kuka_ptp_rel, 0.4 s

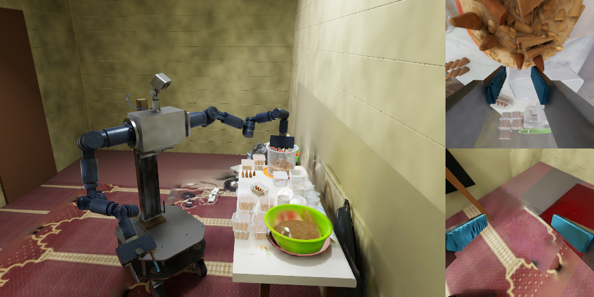R joints 112 -80 61 78 -6 -51 -143, 637 -421 -81, 74 -1 -68, -4 -100 -3, 92. L joints -126 -32 102 -77 -73 100 -121, 504 673 122, 16 -26 -95, 85 53 0, 35. Torso joints 505. Base. Head 36 38. Camera 1604 -855 872, -70 63 -34, 67 74 0

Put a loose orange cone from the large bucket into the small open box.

R: GRIP(91.6)
L: PTP_REL {A1 2.98, A2 0.47, A3 -3.01, A4 -1.99, A5 -0.85, A6 -1.43, A7 -4.07}
L: GRIP(34.0)
